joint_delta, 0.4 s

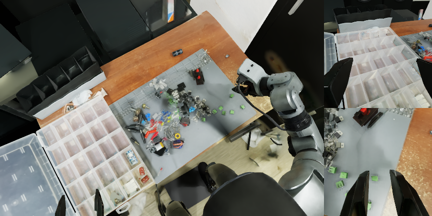R joints -28 -45 -13 -16 -13 77 73, 292 -266 75, 52 24 -82, 40 -92 -2, 25. L joints -7 24 66 -37 -5 59 -82, 221 288 155, 91 -34 -25, -34 -94 6, 82. Camera 161 79 748, 26 -13 -96, -49 -87 -1

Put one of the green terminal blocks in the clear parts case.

R520510553508521502444499
